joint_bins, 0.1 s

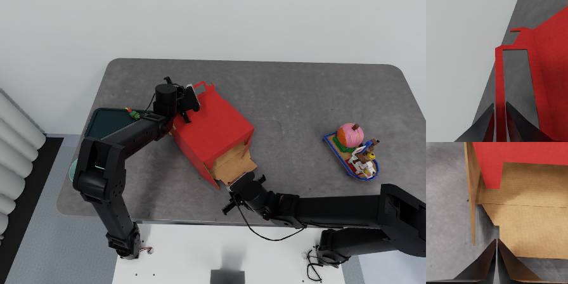R joints 68 77 27 12 23 15, 195 -9 71, 62 53 -58, 66 -76 1, 0. L joints -17 100 64 15 0 62, 507 155 178, 89 -26 -38, -45 -35 -82, 9. Camera -137 34 872, 53 2 -85, 3 -100 -1

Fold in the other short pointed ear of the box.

131 131 129 130 130 130 0 128 128 128 128 128 128 0
